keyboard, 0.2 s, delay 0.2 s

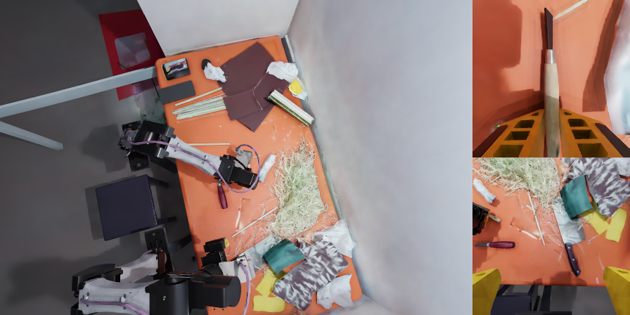R -18 763 -155, 44 89 13, 28 0 -96, 94. L 38 1062 128, 36 93 10, 91 -33 -24, 12. Camera 1067, 0 98 19, 100 0 0

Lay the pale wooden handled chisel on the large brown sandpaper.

L> r10 s1 l1 x12
